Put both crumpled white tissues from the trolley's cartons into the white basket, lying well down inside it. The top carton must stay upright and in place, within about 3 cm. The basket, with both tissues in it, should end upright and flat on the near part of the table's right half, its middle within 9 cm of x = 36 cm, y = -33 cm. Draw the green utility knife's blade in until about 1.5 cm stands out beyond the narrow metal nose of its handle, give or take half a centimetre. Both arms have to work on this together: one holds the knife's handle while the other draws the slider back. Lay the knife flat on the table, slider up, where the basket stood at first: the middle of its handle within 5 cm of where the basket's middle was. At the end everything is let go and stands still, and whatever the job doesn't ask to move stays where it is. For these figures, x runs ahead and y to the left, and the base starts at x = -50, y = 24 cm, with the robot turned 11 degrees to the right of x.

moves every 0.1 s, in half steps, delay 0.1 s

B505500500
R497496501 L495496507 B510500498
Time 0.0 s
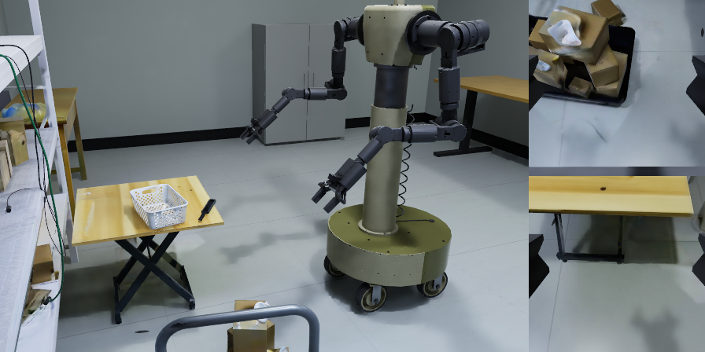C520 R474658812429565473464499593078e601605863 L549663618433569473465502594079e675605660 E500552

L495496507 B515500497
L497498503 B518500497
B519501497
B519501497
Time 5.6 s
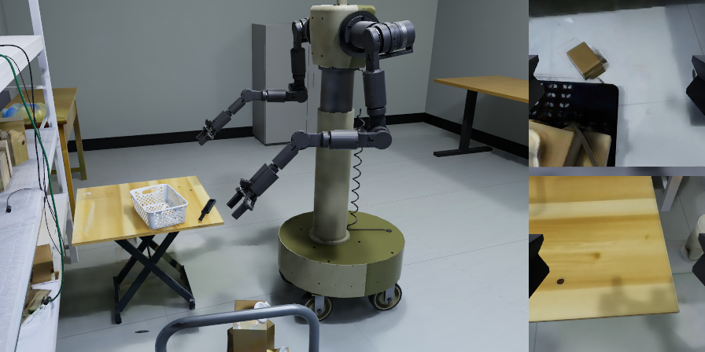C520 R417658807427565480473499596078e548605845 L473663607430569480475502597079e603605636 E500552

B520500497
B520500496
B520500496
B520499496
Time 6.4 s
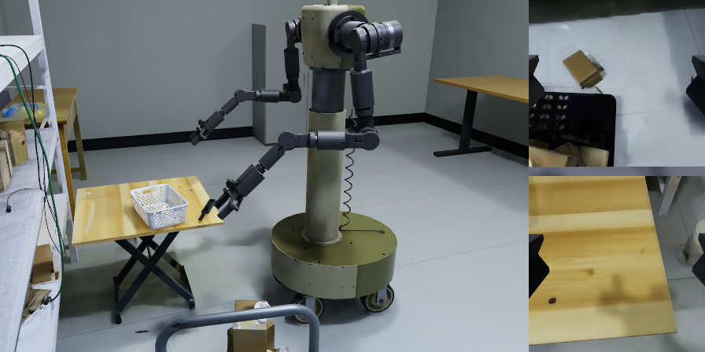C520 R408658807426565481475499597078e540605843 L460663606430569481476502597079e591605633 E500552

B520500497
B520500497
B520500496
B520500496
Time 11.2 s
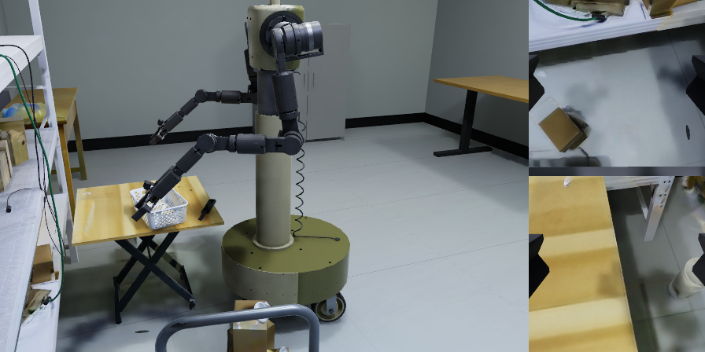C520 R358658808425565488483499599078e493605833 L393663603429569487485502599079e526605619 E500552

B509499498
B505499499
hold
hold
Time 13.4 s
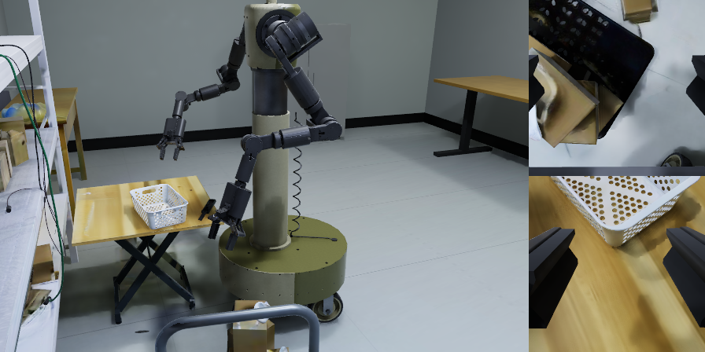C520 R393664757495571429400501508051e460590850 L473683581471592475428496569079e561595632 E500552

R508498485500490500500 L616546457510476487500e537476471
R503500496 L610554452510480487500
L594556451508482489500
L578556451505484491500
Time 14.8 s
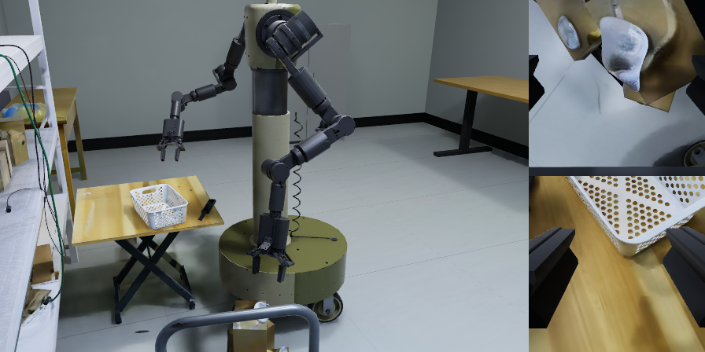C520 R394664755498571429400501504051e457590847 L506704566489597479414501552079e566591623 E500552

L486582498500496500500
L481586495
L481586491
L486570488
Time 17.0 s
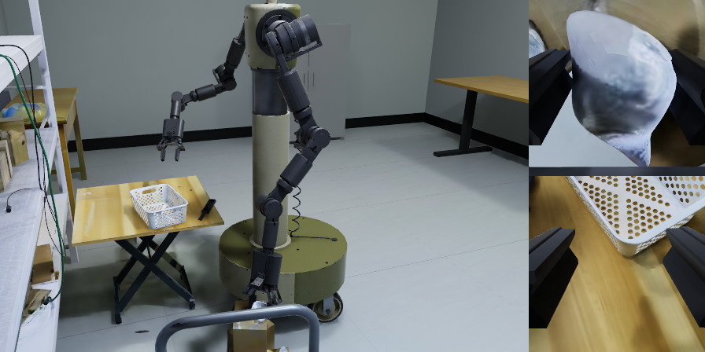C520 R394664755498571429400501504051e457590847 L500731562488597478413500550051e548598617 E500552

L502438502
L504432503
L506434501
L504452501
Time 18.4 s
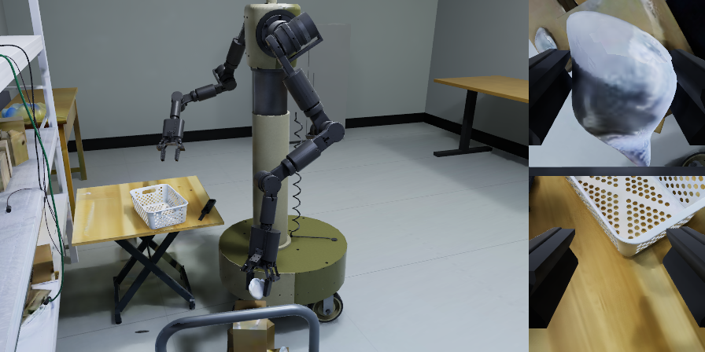C520 R394664755498571429400501504051e457590847 L497711565487597480416500554051e559595620 E500552

L429472582505526505490
L422470589505530505490
L418468591505530505490
L418468591505530505490
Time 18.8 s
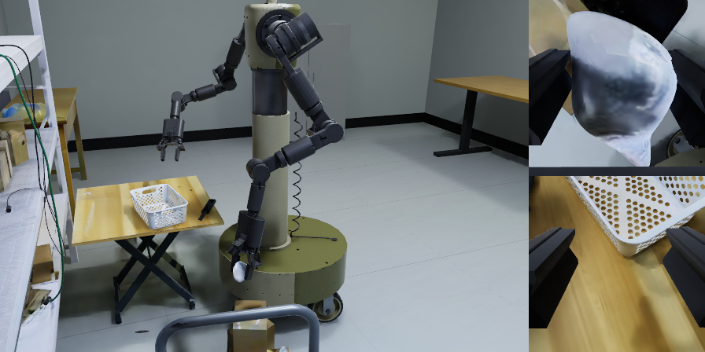C520 R394664755498571429400501504051e457590847 L481705585480597488430495571051e558596623 E500552

L419468593507532505490
L417468593507532505490
L418468591505530505490
L416466590505530507490
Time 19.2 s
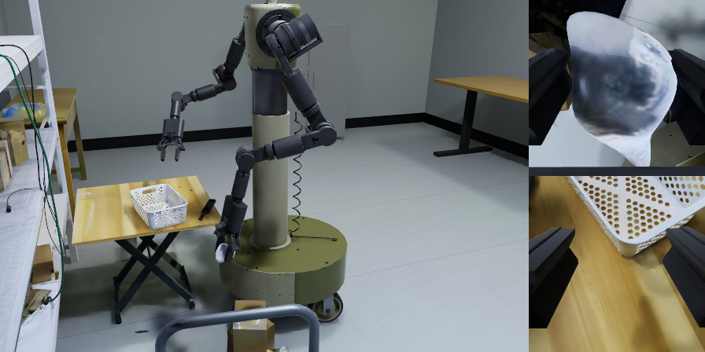C520 R394664755498571429400501504051e457590847 L464699605475597498449489585051e552599623 E500552

L415466592505530507490
L415466592505530505490
L415466592507532505490
L416466590507532507490
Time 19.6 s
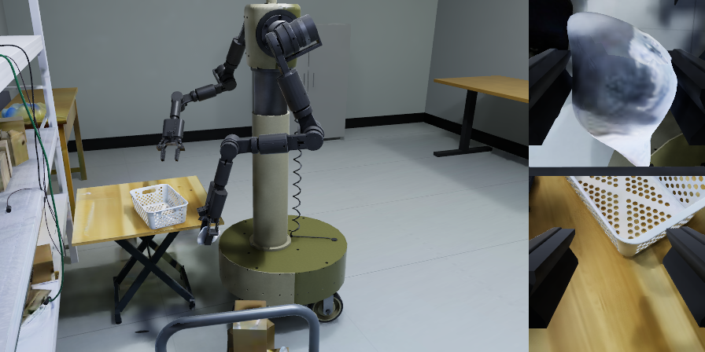C520 R394664755498571429400501504051e457590847 L448693622472596507467484593051e542602623 E500552

L416466590505530507490
L415466592505530505490
L415466592505532505490
L413466592505532507490
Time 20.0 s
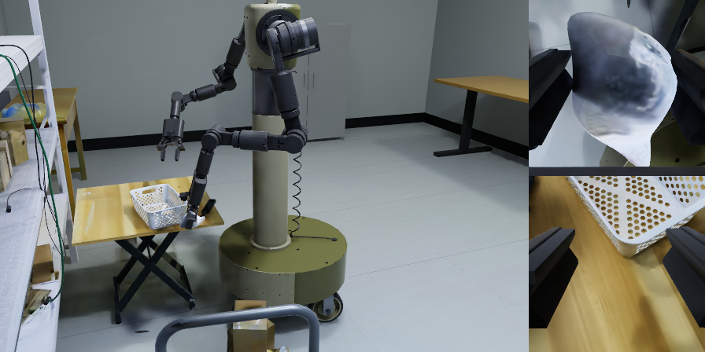C520 R394664755498571429400501504051e457590847 L431686641471594518490479597051e526604622 E500552

L415464592507530507490
L415464592507530505490
L415466594505530505490
L417466595505528505490
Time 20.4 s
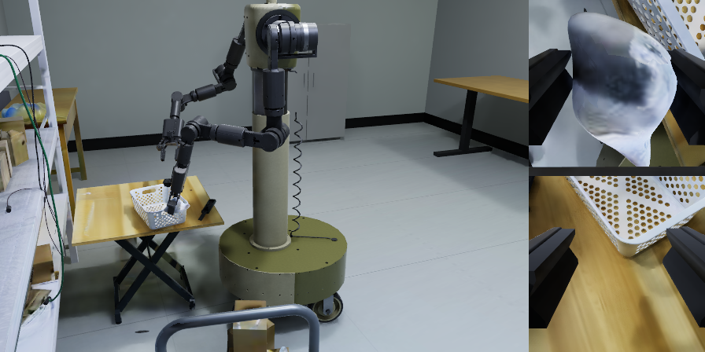C520 R394664755498571429400501504051e457590847 L411679663474592529516474595051e504601625 E500552

L422474600505524505490
L425480606505520505490
L436490614504512503490
L444498617502506502490e420454547
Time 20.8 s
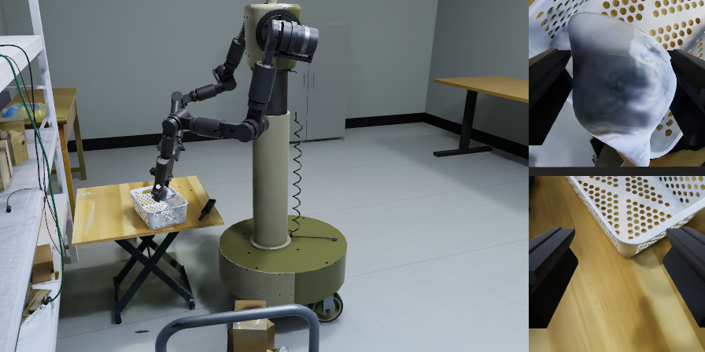C520 R394664755498571429400501504051e457590847 L396676685477590537530471591051e485594633 E500552

L455504609e429452540
L461504595
L475504569
L483500546
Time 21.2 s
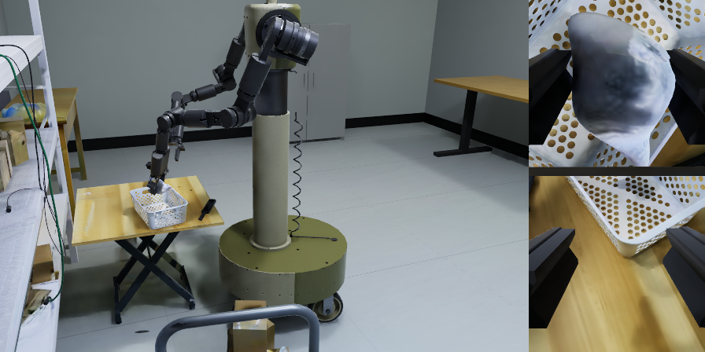C520 R394664755498571429400501504051e457590847 L389677706477590538532471590050e473586641 E500552

L491500521e476480500
L495498507e485490490
hold
hold
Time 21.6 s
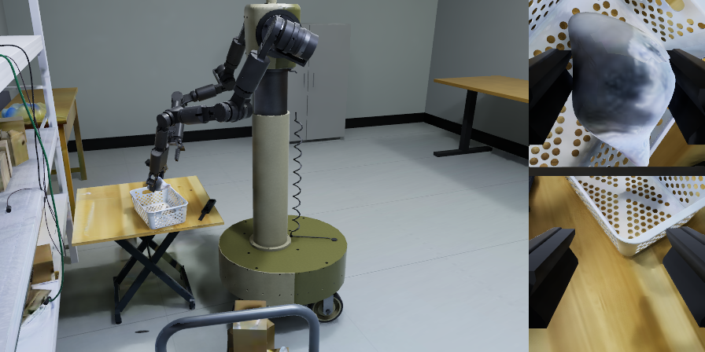C520 R394664755498571429400501504051e457590847 L388678708476590537532471590050e469583644 E500552

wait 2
L500512498
L500522500
L500542500
L500556502e472470514
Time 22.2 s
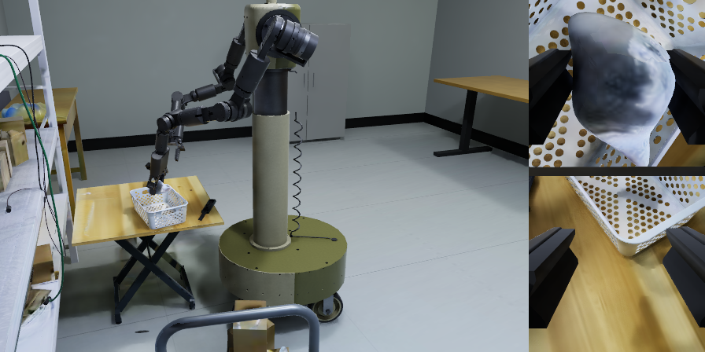C520 R394664755498571429400501504051e457590848 L388682707476590537532472590050e468582645 E500552

L500566502e450436539
L496568499
L496556501501498504490
L498540500500500500490
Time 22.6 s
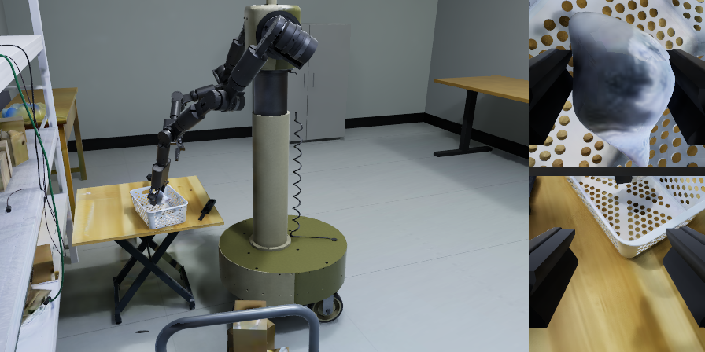C520 R394664754498571429400501503051e457591848 L387694708475589537532471590050e461575650 E500552

L500544500e489530504
R502494500 L498542500e490534502
R502490500 L498536500
R502488500 L500518502500500498517
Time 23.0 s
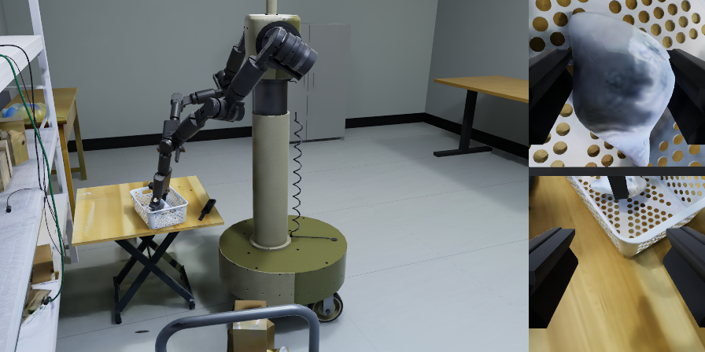C520 R394665754498570429400501503051e456598851 L389703708476590537532471590050e460582651 E500552

R502486500 L500506500500500500517
R502484500 L498500500500502500515
R502486500 L500502500500500500506
R500490500
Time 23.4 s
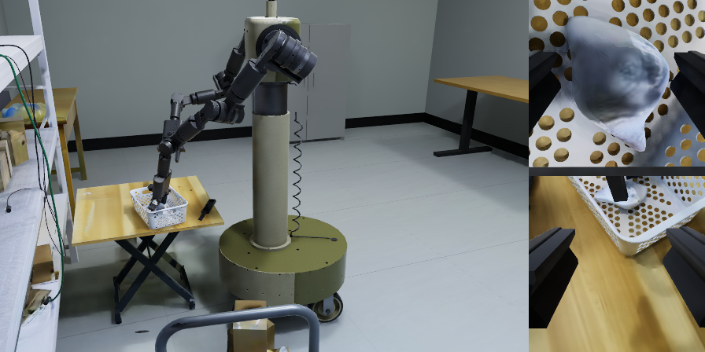C520 R394665755498571429400500503051e456600852 L388705708476590537532471590065e460584651 E500552

R500494498
hold
hold
hold
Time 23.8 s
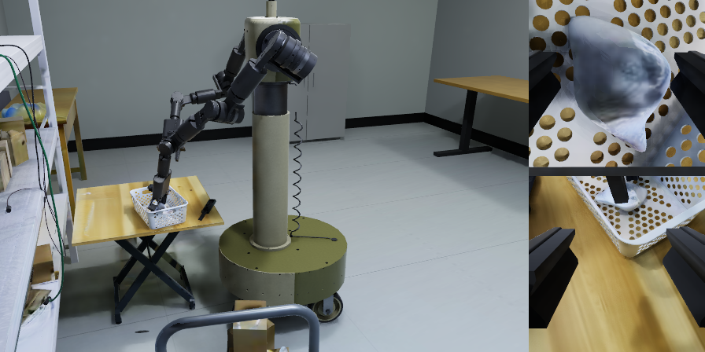C520 R394664754498571429400501503051e456599852 L388705708476590537532471590065e460584649 E500552

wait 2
L500484500
L500468500
L505444493
L503418494
L503402490e519526454
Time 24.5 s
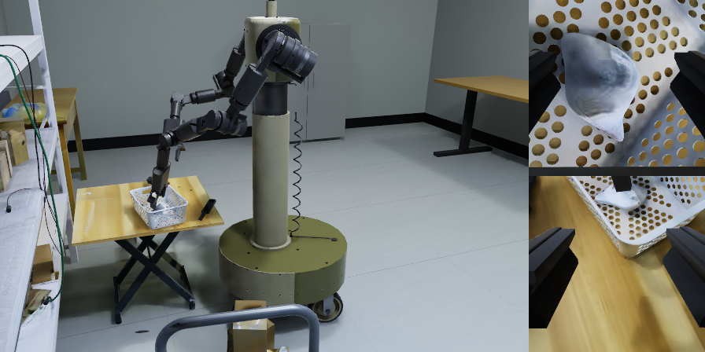C520 R394664754498571429400501503051e456599852 L388694709476589538531470590065e463590639 E500552

L502394486e519520468
L511412451
L529440415
L541476387
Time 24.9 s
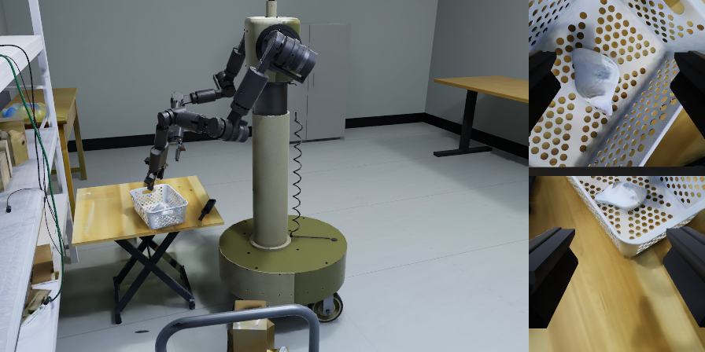C520 R394664755498571429400501503051e456599852 L389672700475589537533472590065e468595624 E500552

L546496379500496498500e563536414
L556514377501486494500e580540425
L563518386501478492500
L571524389501468490500
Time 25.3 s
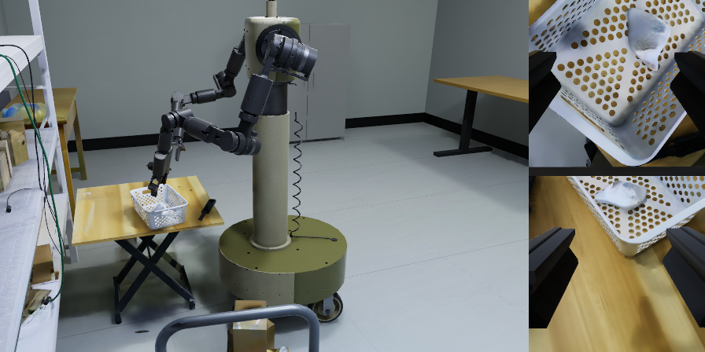C520 R394664755498571429400501503051e456599852 L399672679475590537526470592065e480601609 E500552

L576526394502462488500
L582530397502458488500
L583530399502456488500
L585534401502456486500
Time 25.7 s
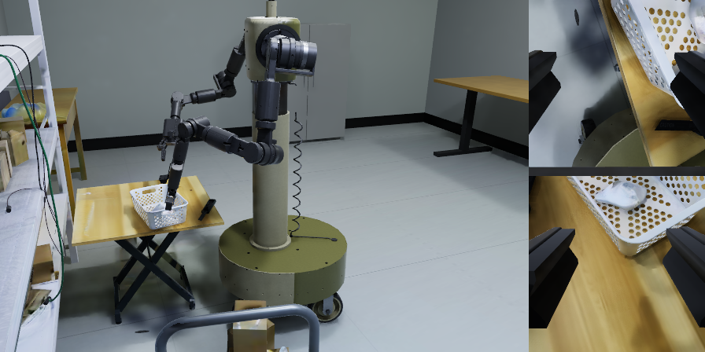C520 R394664755498571429400501503051e456599852 L417677654472591530491467594065e502606596 E500552

L585532401504454486500
L585530401504454486500
L585532401502454486500
L585530401502456486500e601496499
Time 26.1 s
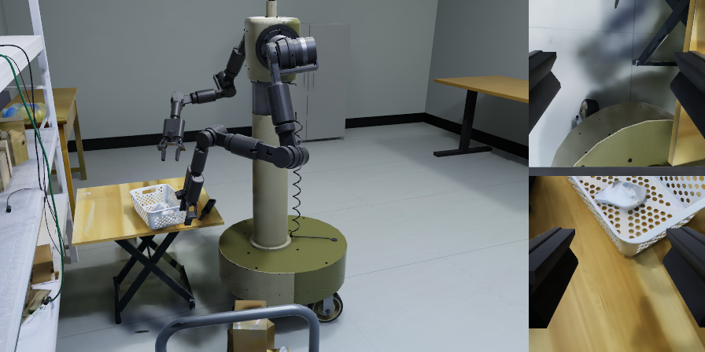C520 R394664755498571429400501504051e456599852 L432683636472593523461467586065e522607591 E500552

L587530401504456486500
L585530403504454486500
L584528405504454486500
L584526405504454486500
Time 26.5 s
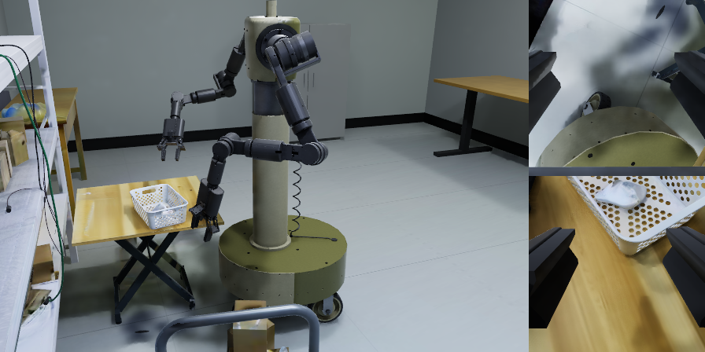C520 R394664755498571429400501504051e456599852 L449689615474595516431470566065e541604591 E500552

L587528403502454486500
L585526403504454486500
L583526403504454486500
L583526403504454486500e539490522
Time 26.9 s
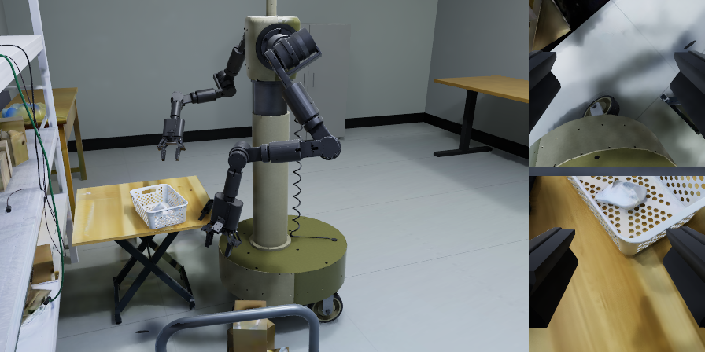C520 R394664755498571429400501504051e456599852 L468695592479597510409477534065e554599592 E500552

L582526405504454488500e531494523
L582528407504452488496
L582526405504452486500
L581526405504454486500
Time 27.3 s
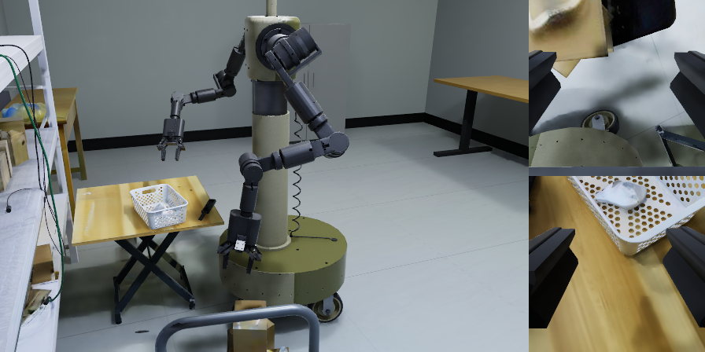C520 R394664755498571429400501504051e456599852 L486701571486599506401486500062e560597594 E500552

L581526405504454486500
L581526405504454488500
L579526404504454488500
L578540410504460488500e469502479
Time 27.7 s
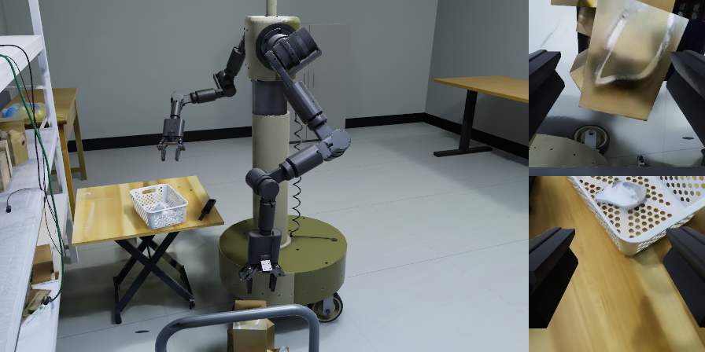C520 R394664755498571429400501504051e456599852 L503706554494600506405496470061e559595591 E500552

L575550416501464490500e457504476
L561566442501476496500
L548576462500490498500
L529558478
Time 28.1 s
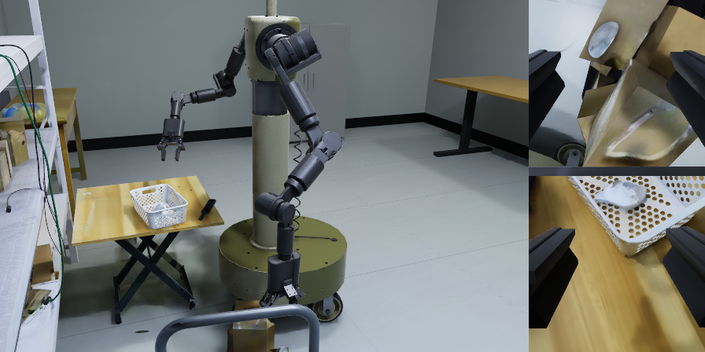C520 R394664755498571429400501504051e456599852 L518718539498600506413501451061e551596586 E500552

L516538490
L505518495
L500504498
hold
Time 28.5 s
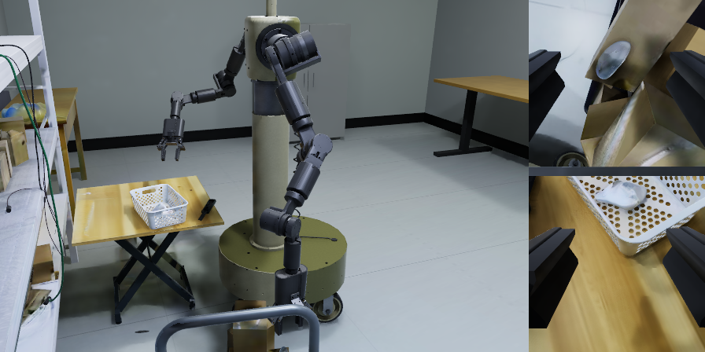C520 R394664755498571429400501503051e456599852 L522725537498600506414501449061e545597584 E500552

hold
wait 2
L499514508
L496530516
L490558527
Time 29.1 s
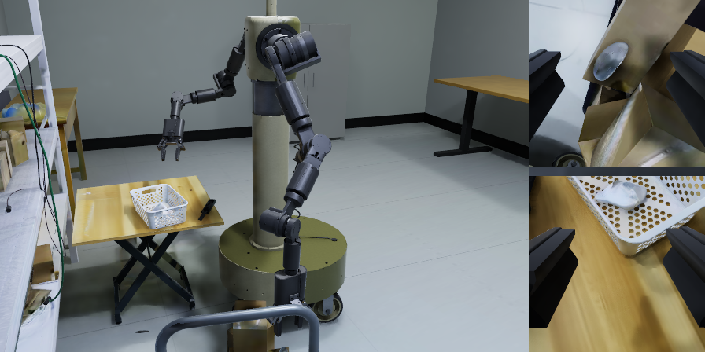C520 R394664755498571429400501503051e456599852 L522727537498600505414501449061e542597584 E500552

L487580536
L485584534
L482582524
R500504502 L488574510
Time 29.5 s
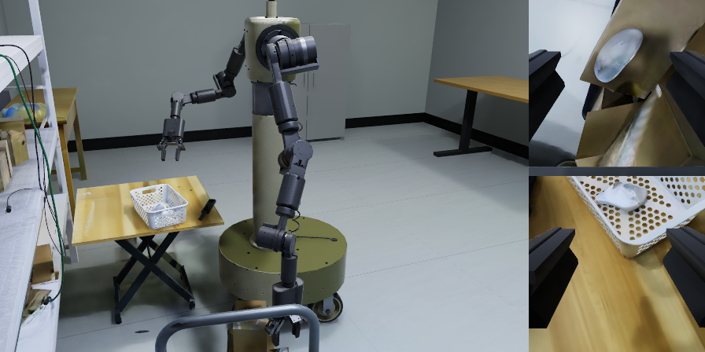C520 R395664755498571429400501503051e456600853 L520743544498600506414501450061e529602584 E500552

L490562503
R500496500 L496552501
R500490500 L498546502
R502486500 L500526500
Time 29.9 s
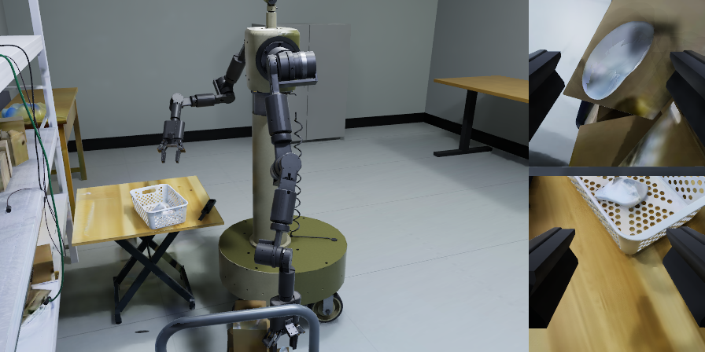C520 R394666755498571429400501503051e455608855 L519755545498600506414501449061e522611582 E500552

R502484500 L500508502
R502482500
R502484500
R500488500
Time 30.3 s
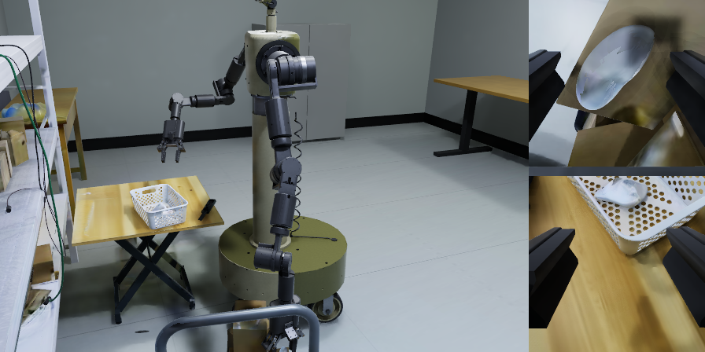C520 R394665755498571429400501503051e454610855 L517757545497600506414501449061e522614583 E500552

R500494500 Le495496493
Le493496493
Le499496492
Le503494490
